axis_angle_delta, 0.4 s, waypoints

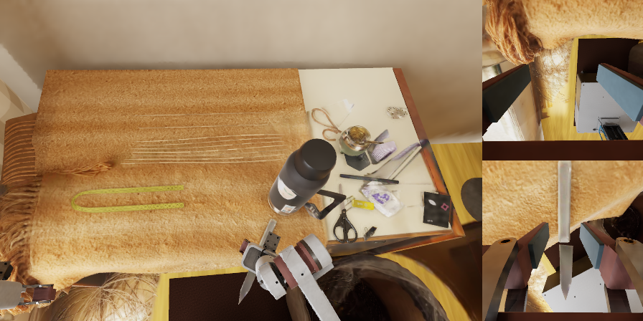R 525 -70 46, 22 -12 -97, -50 -86 0, 39. L 468 409 106, -1 0 -100, -1 -100 0, 78. Camera 448 50 779, 40 -11 -91, -8 -99 9

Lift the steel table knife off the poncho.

right position: 0.3 -0.1 -2.6; rotation: -0.14 -0.28 -0.95 0.8; gripper: 4.1
left position: 0.0 0.0 0.0
